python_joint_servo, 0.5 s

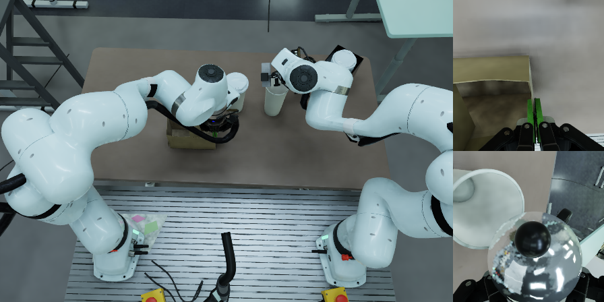R joints -108 22 136 -140 -69 140 -18, 531 -211 201, 66 -10 -74, 75 14 65, 73. L joints -48 -7 2 -137 1 131 -44, 336 64 85, 0 0 -100, 0 -100 0, 5. Camera -249 10 1164, 43 1 -90, 3 -100 0
right.servo_j([-1.891, 0.388, 2.376, -2.435, -1.202, 2.438, -0.316])
right.gripper.move(0.073)
left.servo_j([-0.845, -0.126, 0.038, -2.389, 0.019, 2.284, -0.767])
left.gripper.move(0.005)

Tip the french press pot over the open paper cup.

right.gripper.move(0.055)
left.servo_j([-0.843, -0.121, 0.035, -2.386, 0.013, 2.284, -0.765])
left.gripper.move(0.004)
